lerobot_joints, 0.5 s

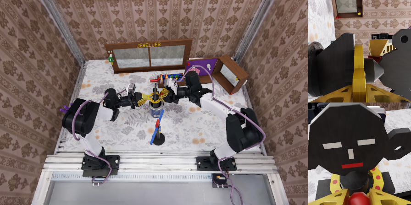R joints 23 88 57 -5 -51 -29, 311 -25 199, 14 91 -38, 99 -16 -1, 18. L joints -18 101 32 69 64 -89, 311 65 169, 19 -98 0, 0 0 100, 10. Camera -172 -22 947, 50 4 -86, 2 -100 -4
{"right_j1.pos": 22.9, "right_j2.pos": 88.2, "right_j3.pos": 56.8, "right_j4.pos": -4.9, "right_j5.pos": -50.6, "right_j6.pos": -29.5, "right_grip.pos": 20, "left_j1.pos": -18.2, "left_j2.pos": 101.5, "left_j3.pos": 32.3, "left_j4.pos": 68.7, "left_j5.pos": 63.7, "left_j6.pos": -89.0, "left_grip.pos": 11}

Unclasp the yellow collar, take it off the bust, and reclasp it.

{"right_j1.pos": 22.7, "right_j2.pos": 86.8, "right_j3.pos": 58.3, "right_j4.pos": -7.7, "right_j5.pos": -51.8, "right_j6.pos": -30.1, "right_grip.pos": 0, "left_j1.pos": -18.0, "left_j2.pos": 101.3, "left_j3.pos": 32.6, "left_j4.pos": 68.2, "left_j5.pos": 64.9, "left_j6.pos": -89.0, "left_grip.pos": 0}
